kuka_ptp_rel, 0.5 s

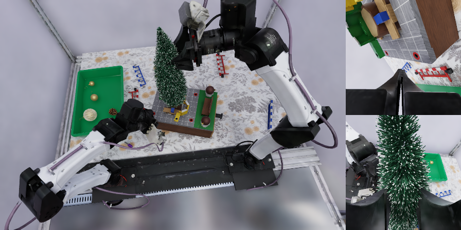R joints 38 89 120 -46 -48 -20, 215 24 480, 3 99 -17, 99 -1 16, 33. L joints -45 55 39 -28 6 97, 229 109 155, 44 -58 -69, -40 56 -73, 0. Camera -167 44 881, 46 -3 -89, -11 -99 -2

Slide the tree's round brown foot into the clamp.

R: PTP_REL {A1 -0.02, A2 -0.33, A3 -0.69, A4 0.72, A5 -0.18, A6 -0.05}
R: GRIP(0.0)
